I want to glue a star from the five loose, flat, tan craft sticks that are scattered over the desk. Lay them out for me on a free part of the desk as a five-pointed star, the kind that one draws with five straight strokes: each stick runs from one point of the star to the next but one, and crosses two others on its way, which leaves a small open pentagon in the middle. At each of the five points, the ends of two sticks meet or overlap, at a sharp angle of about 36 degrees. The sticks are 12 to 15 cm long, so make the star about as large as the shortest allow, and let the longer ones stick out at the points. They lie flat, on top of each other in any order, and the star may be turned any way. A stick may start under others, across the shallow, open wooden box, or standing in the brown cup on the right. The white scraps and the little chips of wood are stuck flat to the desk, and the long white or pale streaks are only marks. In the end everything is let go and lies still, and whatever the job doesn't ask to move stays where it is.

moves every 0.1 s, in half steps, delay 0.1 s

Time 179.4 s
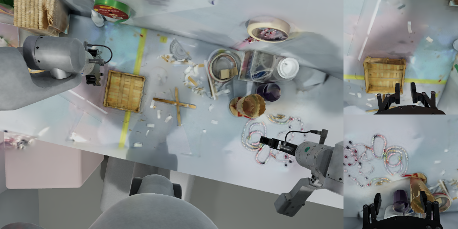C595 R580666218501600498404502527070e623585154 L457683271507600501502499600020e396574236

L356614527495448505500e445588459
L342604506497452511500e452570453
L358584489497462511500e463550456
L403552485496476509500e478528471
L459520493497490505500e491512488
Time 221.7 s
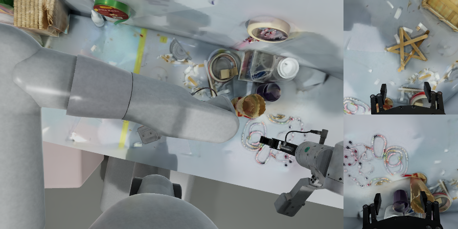C595 R580666218501600498404502527070e623585154 L522682241500600500459500591070e451590257

done
